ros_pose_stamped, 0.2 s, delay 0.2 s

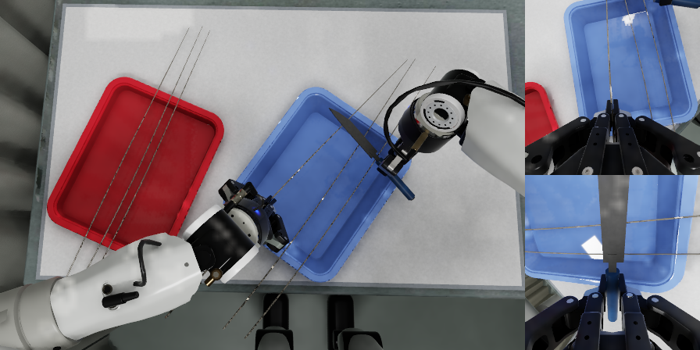R 421 -102 98, -29 18 -94, 71 -62 -34, 15. L 347 110 152, 32 -29 -90, -72 -70 -4, 5. Camera 290 113 837, 15 1 -99, 2 -100 -1
right_pose: {position: {x: 0.4210, y: -0.1016, z: 0.0980}, orientation: {x: -0.894, y: -0.413, z: 0.094, w: 0.146}}
right_gripper: {position: 0.0153}
left_pose: {position: {x: 0.3467, y: 0.1104, z: 0.1524}, orientation: {x: 0.897, y: -0.383, z: 0.210, w: 0.069}}
left_gripper: {position: 0.0046}

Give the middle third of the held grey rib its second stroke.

right_pose: {position: {x: 0.4239, y: -0.1073, z: 0.1344}, orientation: {x: -0.901, y: -0.400, z: 0.092, w: 0.144}}
right_gripper: {position: 0.0000}
left_pose: {position: {x: 0.3469, y: 0.1114, z: 0.1491}, orientation: {x: 0.896, y: -0.379, z: 0.221, w: 0.073}}
left_gripper: {position: 0.0023}
